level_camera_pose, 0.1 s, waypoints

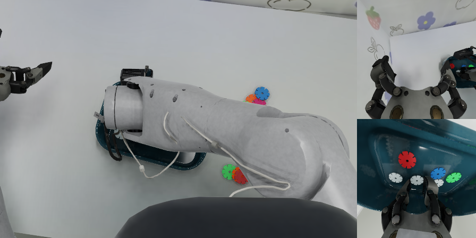R -75 999 166, 0 100 0, 100 0 0, 30. L -304 802 286, 25 57 78, 95 2 -32, 121. Camera 1020, 0 98 19, 100 0 0
R481750291500600500600500500030 L424700321525557578595502468121

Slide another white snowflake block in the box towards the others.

R480750292500600500600500505019
